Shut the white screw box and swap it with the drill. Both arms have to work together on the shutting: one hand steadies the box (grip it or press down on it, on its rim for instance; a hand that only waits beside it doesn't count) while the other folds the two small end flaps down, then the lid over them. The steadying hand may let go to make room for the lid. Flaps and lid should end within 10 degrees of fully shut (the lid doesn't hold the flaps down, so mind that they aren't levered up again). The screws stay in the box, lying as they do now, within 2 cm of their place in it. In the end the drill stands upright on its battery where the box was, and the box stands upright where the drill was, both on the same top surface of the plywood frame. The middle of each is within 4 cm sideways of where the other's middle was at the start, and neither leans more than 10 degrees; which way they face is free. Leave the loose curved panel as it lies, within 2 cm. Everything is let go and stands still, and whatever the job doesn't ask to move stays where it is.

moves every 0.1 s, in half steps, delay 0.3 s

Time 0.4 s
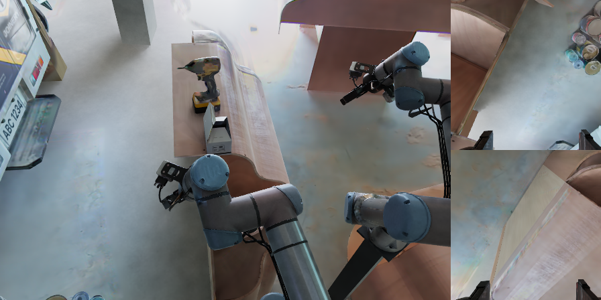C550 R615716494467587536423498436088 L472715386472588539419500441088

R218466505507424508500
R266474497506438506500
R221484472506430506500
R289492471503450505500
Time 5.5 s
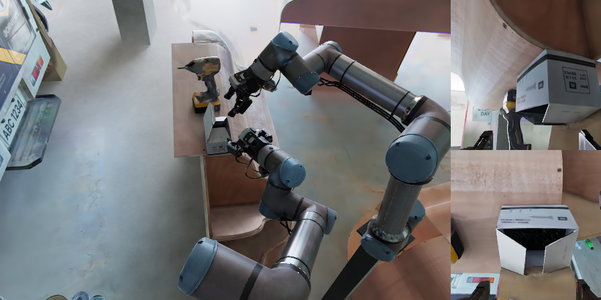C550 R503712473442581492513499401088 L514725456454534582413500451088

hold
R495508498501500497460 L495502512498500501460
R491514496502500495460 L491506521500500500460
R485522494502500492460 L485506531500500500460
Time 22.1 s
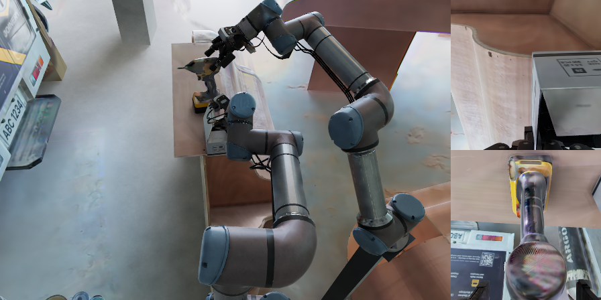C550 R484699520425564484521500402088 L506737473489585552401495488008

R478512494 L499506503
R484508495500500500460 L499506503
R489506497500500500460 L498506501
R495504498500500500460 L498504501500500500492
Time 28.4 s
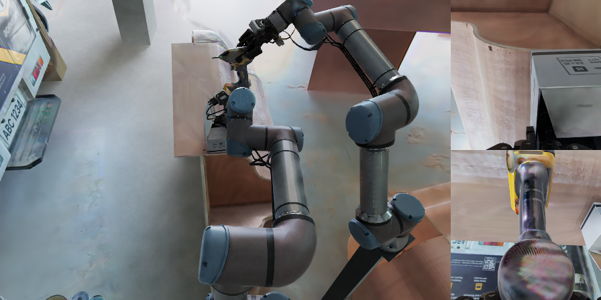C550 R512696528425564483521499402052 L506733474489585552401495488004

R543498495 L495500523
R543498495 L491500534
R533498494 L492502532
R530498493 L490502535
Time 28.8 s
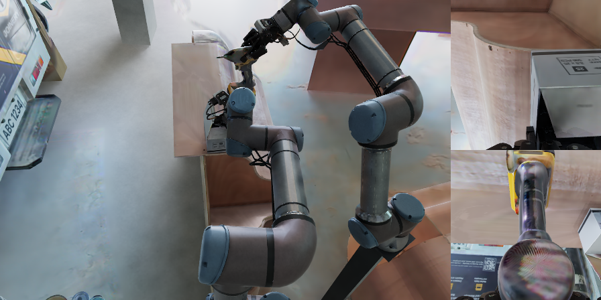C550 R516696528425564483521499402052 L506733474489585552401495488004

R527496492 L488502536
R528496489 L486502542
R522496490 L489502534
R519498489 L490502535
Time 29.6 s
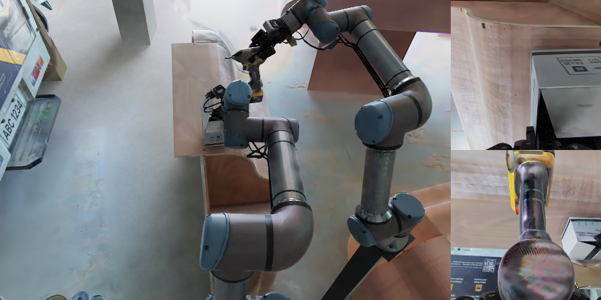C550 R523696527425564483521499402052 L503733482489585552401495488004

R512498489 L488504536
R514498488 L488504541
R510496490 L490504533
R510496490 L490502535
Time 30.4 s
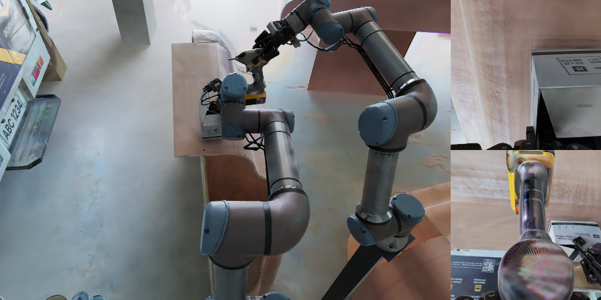C550 R526696525425564483521499402052 L501733491489585552401495488004

R507498492 L488504536
R507498492 L488504541
R505498493 L489504534
R505498493 L490502535
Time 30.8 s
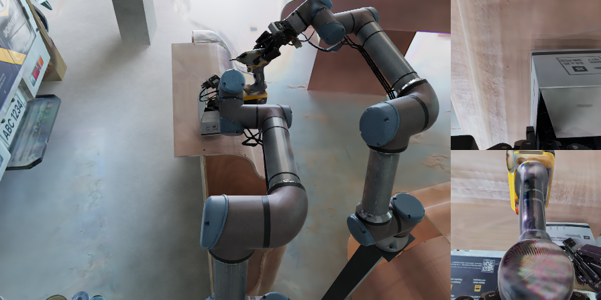C550 R527696525425564483521499402052 L499733495489585552401495488004

R505498493 L489502538
R505498493 L488502541500502500497
R504498495 L489504534
R504498495 L490504535
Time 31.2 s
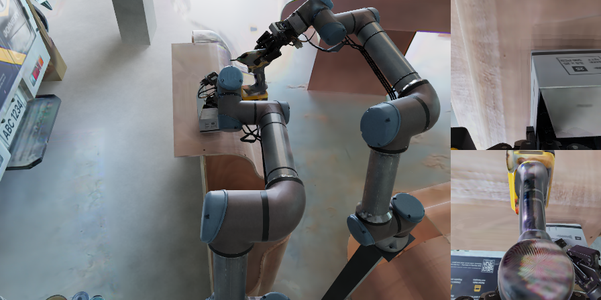C550 R528696524425564483521499402052 L498733500489585552401495488004

R504498495 L488504536
R503498494 L488504541
R503498494 L489504534
R504498495 L490502535
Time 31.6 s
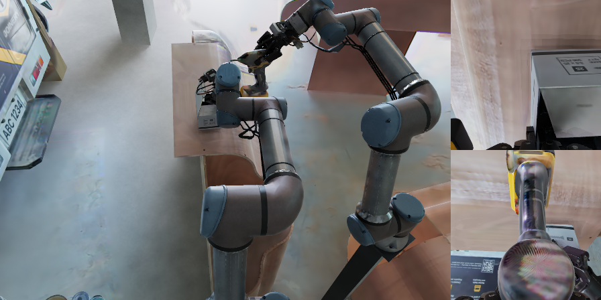C550 R528696524425564483521499402052 L497733504490585552401495489004

R503498496 L489504538
R503498496 L488502541
L489504534
L490504535
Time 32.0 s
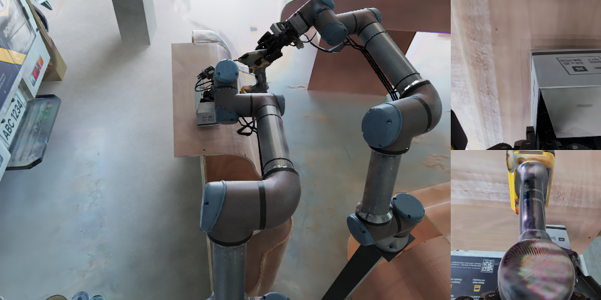C550 R529696523425564483521499402052 L495734509490585552401495489004

L488504536
R502500499 L488504541
L489502534
L490504535
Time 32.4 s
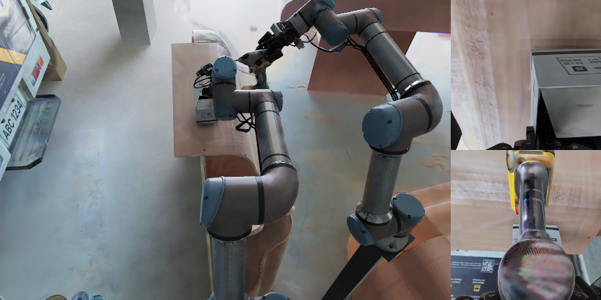C550 R529695523425564483521499402052 L494734513490585552401495489004

R502500499 L489504538
L488504541
L488512541
L487518539
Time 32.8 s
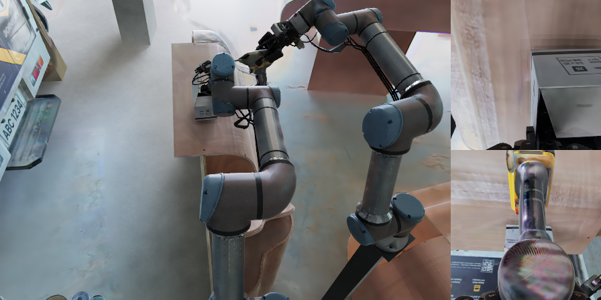C550 R529695522425564483521499402052 L492734518490585552401495489004

R502500499 L491526530
L493530520
L497524511
L498516505
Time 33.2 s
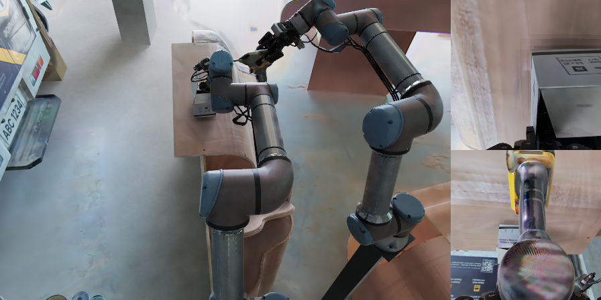C550 R530695522425564483521499402052 L491734522490585552401495489004

L502510504500502500514
L505510502500502500507
L505508502498502501507
L504508500498500501507
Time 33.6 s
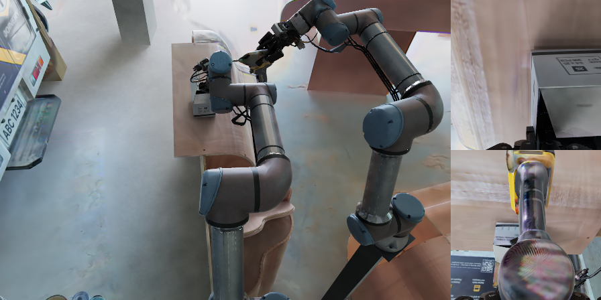C550 R530695522425564483521499402052 L490737524490585552401495489004

R502500499 L504498495
L503488494
L504474491
L503462489
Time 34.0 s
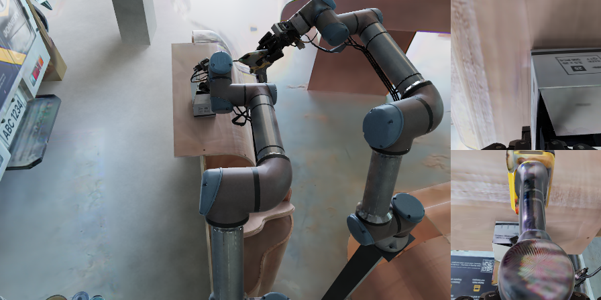C550 R530695522425564483521499402052 L491737524490585552401495489012

L505460488
L507462487
L507464487
L509466488
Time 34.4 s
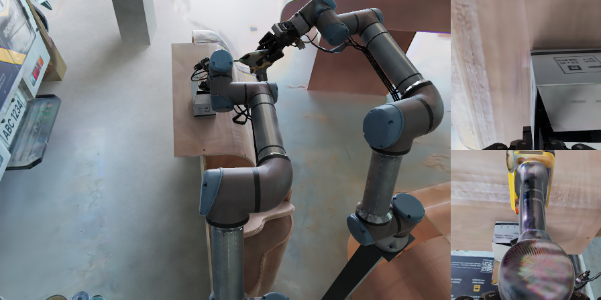C550 R530695522425564483521499402052 L491735524490585552401494489011

L509470488
L509472488
L508474489
L509476491
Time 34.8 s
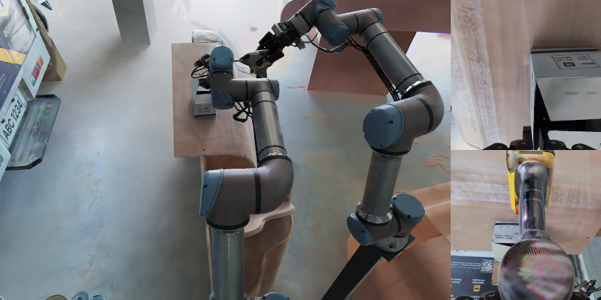C550 R530695522425564483521499402052 L492730522489585552401494489011

L507478492
L507480492
L507482492
L506484494
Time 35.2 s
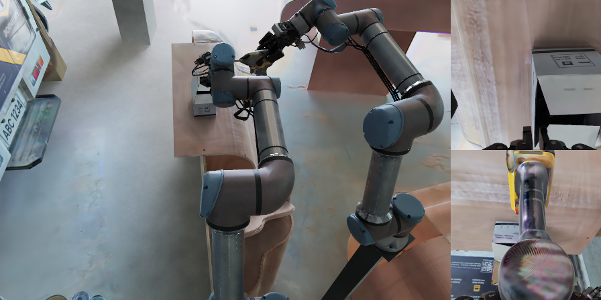C550 R530695522425564483521499402052 L493727521489585552401494489011

L506486494
L506488494
L504490495
L504490495
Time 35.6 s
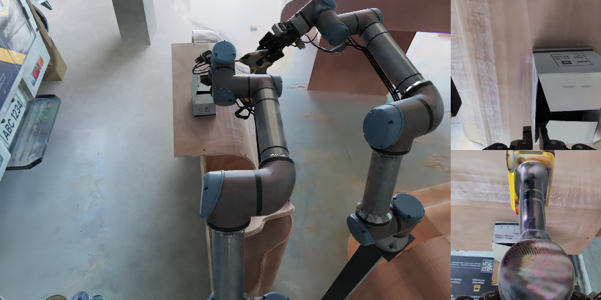C550 R530695522425564483521499402052 L493725520489585552401494489011

L504492495
L504492495
L504492495
L504492495
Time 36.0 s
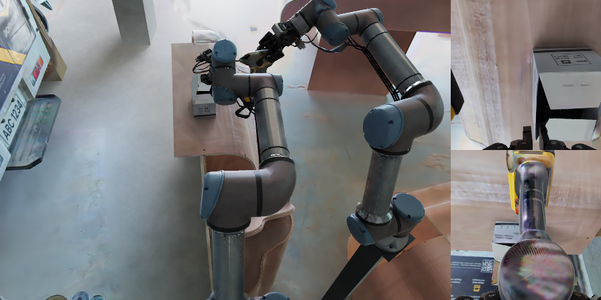C550 R530695522425564483521499402052 L493724520489585552401494489011

L504492495
L504492495
L504492495
L503492496
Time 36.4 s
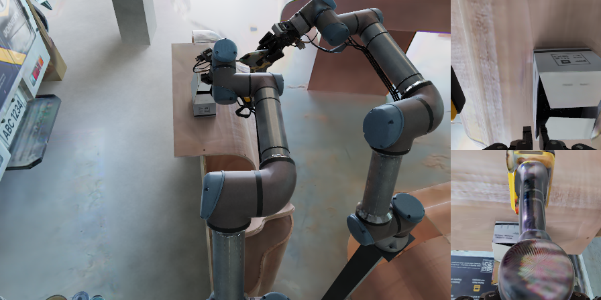C550 R530695522425564483521499402052 L494723519489585552401494489011

L503492496
L503492496
L504494498
L504496498
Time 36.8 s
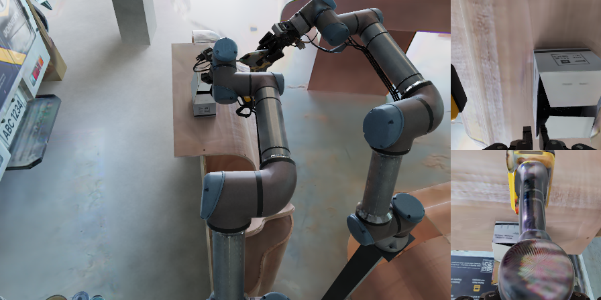C550 R530695522425564483521499402052 L494722519489585552401494489011

hold
hold
hold
L501496493
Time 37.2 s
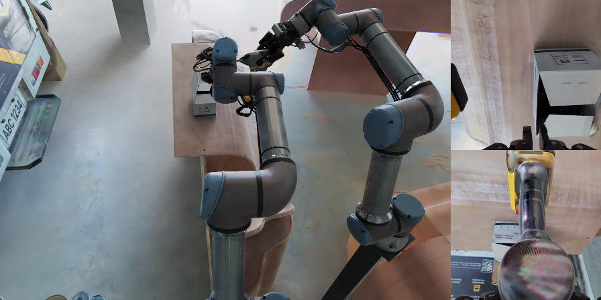C550 R530695522425564483521499402052 L494721519490585552401494489011

L496484475504500498500
L487468448508500498500
L480450413513502495500
L471434375519502497500
L467424338523502497500
L466420304528502496500
L468426274529502495500
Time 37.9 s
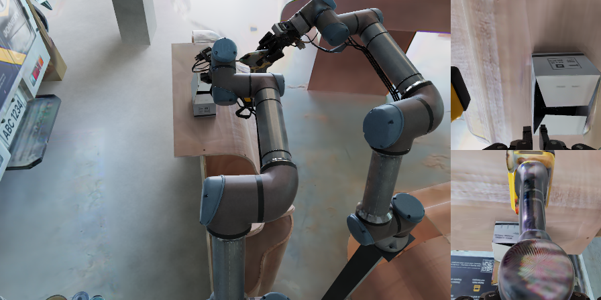C550 R530695522425564483521499402052 L493717513490583554401496489011

L473436249532502496500
L481458301524502498500
L487472291527502499500
L494490285527502499500
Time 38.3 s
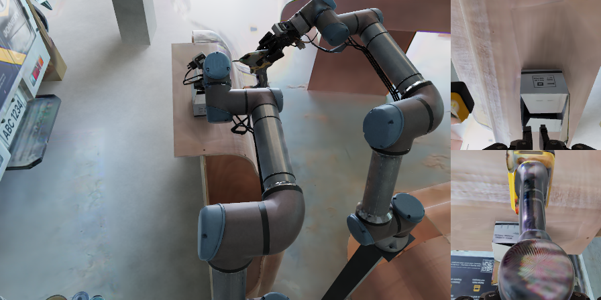C550 R530695522425564483521499402052 L489707492492577563401499490011

L500504266530504500500
L507520257530504502500
L513534263530504502500
L516546282529502503500
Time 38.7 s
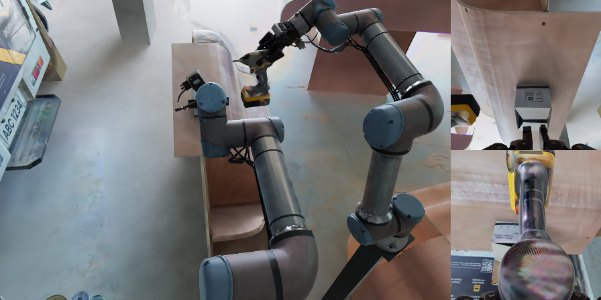C550 R530695522425564483521499402052 L488702465493569572400500490011

L519552312525502505500
L517550347521502505500
L513542390515502503500
L507530430508502502500
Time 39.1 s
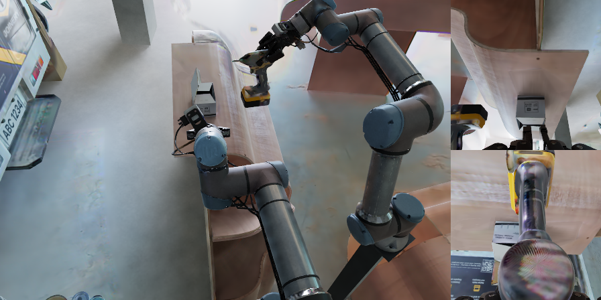C550 R530695522425564483521499402052 L489704437494560580400501492011

L504520461
L503514480
L501510490
L500506496
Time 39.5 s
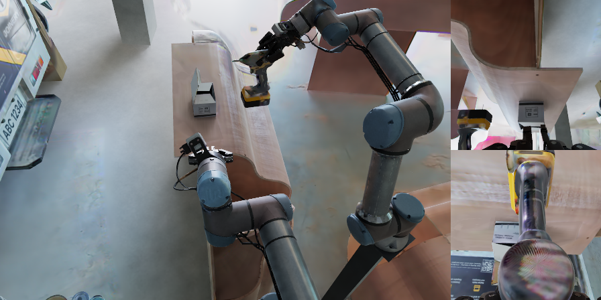C550 R530695522425564483521499402052 L491709422494554584400500493011

L499506498
L500504500
hold
hold
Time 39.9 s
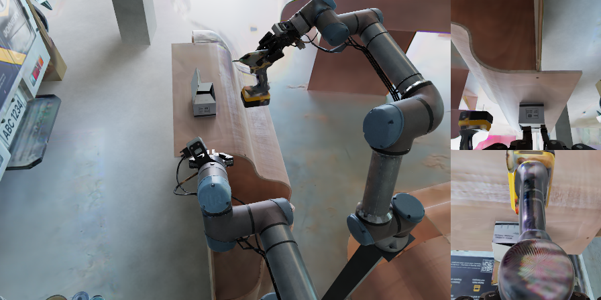C550 R530695522425564483521499402052 L491710420494553584400500493011

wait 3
R489502488
R456508456502498499490
R410514410503498496490
R366520354
R334522303
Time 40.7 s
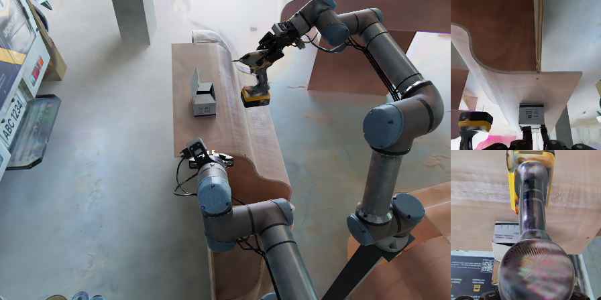C550 R530695522425564483521499402052 L491710420494553584400500493011

R364518333
R360516310
R369512300499500503490
R379508297
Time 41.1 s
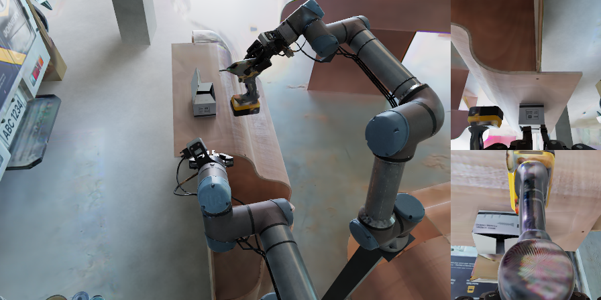C550 R518697511426565483522500402052 L491710420494553584400500493011

R403504325
R437502375
R463500424
R483500459
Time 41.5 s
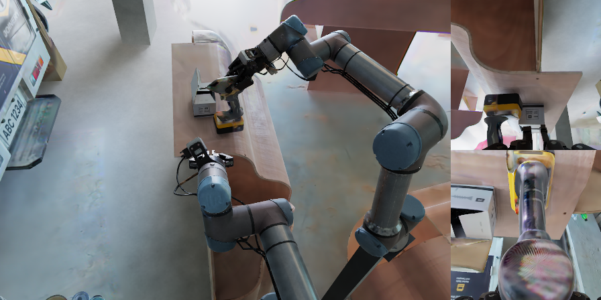C550 R499699485426565483522500402052 L491710420494553584400500493011

R491500480
R497500490
R499498494
hold
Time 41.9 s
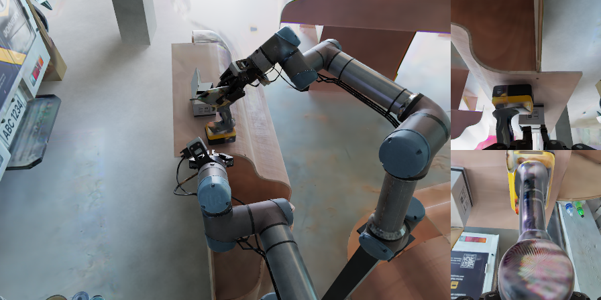C550 R493700474426565483522499402052 L491710420494553584400500493011

hold
hold
hold
hold
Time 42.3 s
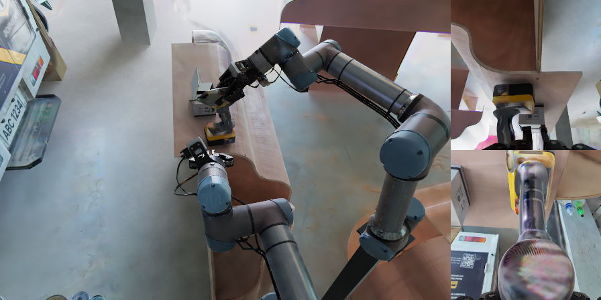C550 R493700472426565483522500402052 L491710420494553584400500493011

hold
R501506502 L499500498500500500540
R501510502 L499500498500500500540
R501514502 L500500500500500500540
R501516502 L500500500500500500540
R501514502 L500500500500500500540
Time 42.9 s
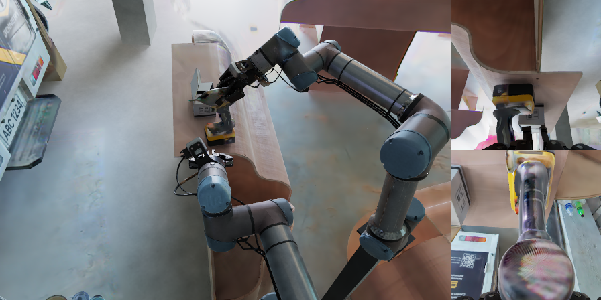C550 R493700472426565483522500402052 L491710420494553584400500493011

R500510500 L500500500500500500540
R500506500501502502536 L500500500500500500537
R500502500501502502536 L500500500500500500537
R500500500501502502536 L500500500500500500527
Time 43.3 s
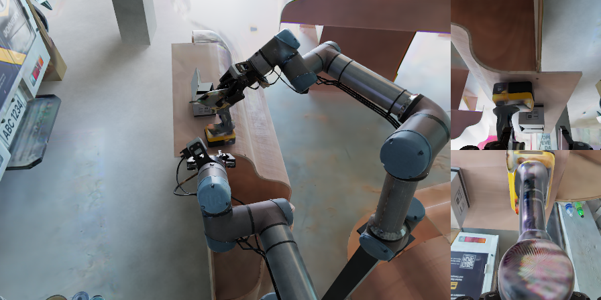C550 R493701472426565483522500402052 L491710420494553584400500493051

R498500501500500500536 L500500500500500500513
R501490502498500501534
R503484501497500499519
R504474503
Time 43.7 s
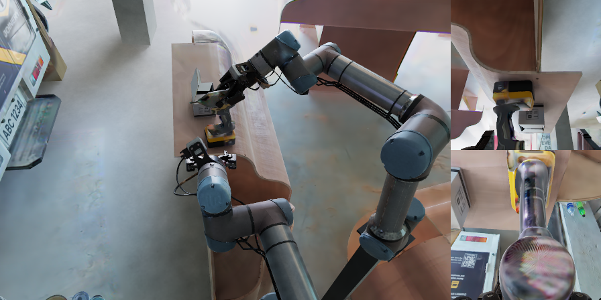C550 R493701472425564484521501402062 L491710420494553584400500493087

R505466504
R506464503
R506464503
R506466503
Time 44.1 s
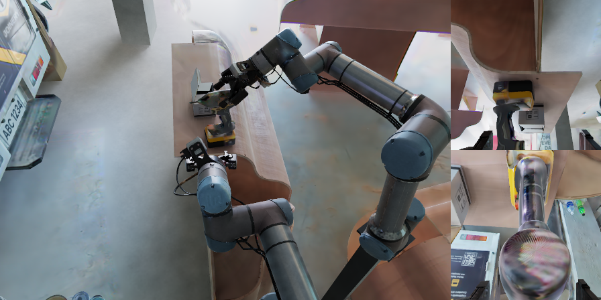C550 R493700472425564484521500402088 L491710420494553584400500493088

R505468502
R505472502
R504476503
R504478503
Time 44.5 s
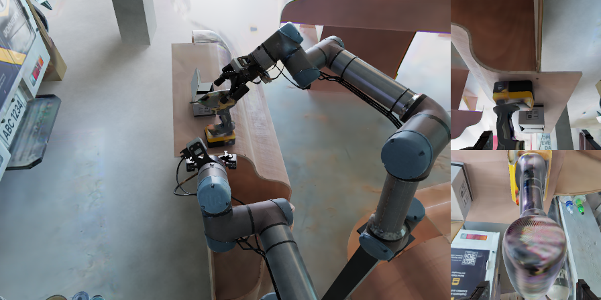C550 R494695472425564484521500402088 L491710420494553584400500493088

R504482503
R504484503500500500460
R504486503499500498460
R503486501499500498460
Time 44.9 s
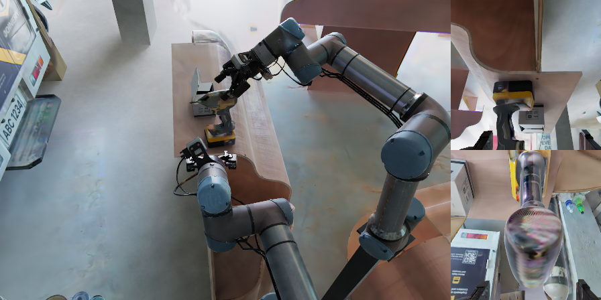C550 R495691472425564484521500402088 L491710420494553584400500493088

R501486502
R501488502500500500465
R502492504500500500479
R502494504500500500493
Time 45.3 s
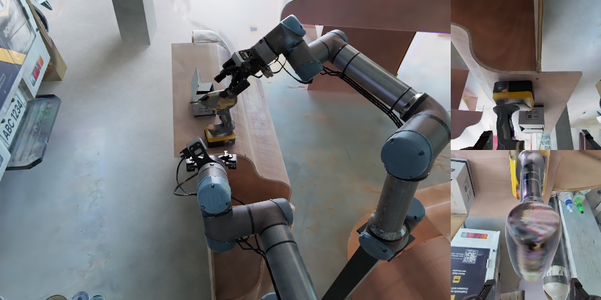C550 R495689472425564484521500402070 L491710420494553584400500493088

R502496504499500498494
R501494502
R501494502
R501494502
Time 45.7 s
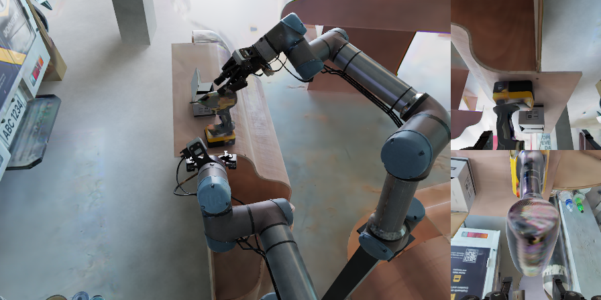C550 R495688472425564484521500402043 L491710420494553584400500493088

R500496504
R500498504
R500498504
R500498504
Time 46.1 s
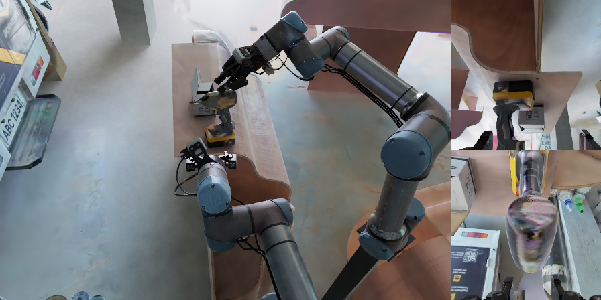C550 R495686472425564484521500402042 L491710420494553584400500493088

R500498504
hold
hold
R499502503
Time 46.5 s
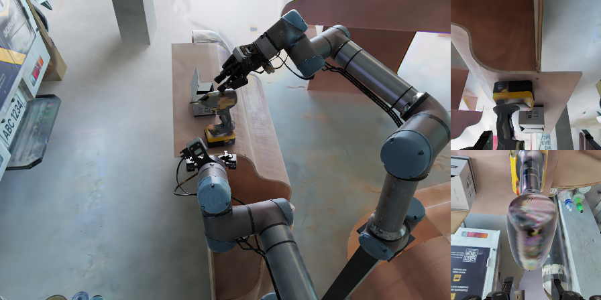C550 R496685472425564484521500402042 L491710420494553584400500493088

R499504503
R499504503
R499504503
hold
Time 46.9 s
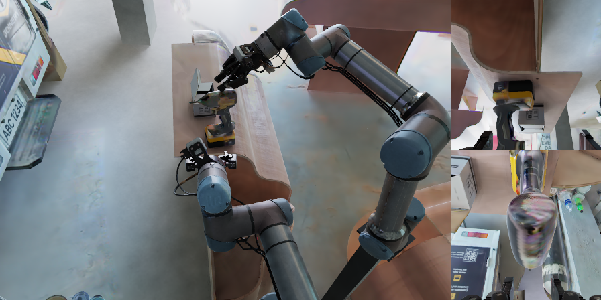C550 R496685472425564484521500402042 L491710420494553584400500493088

hold
hold
hold
hold
